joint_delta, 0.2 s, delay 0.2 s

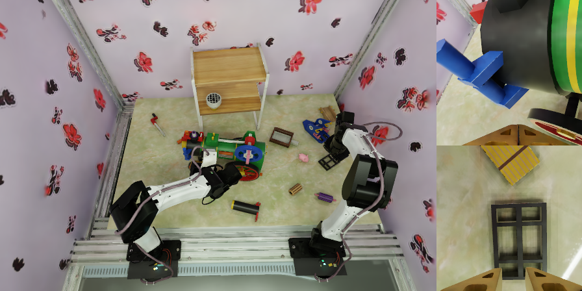R joints -16 104 75 -47 11 43, 361 -440 77, 18 -24 -95, -87 -49 -4, 14. L joints -58 93 60 -47 -65 -47, 290 146 152, 78 46 -42, 23 -84 -49, 0. Camera -129 44 961, 53 1 -85, -1 -100 -2

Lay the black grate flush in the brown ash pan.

R492552466556491485499
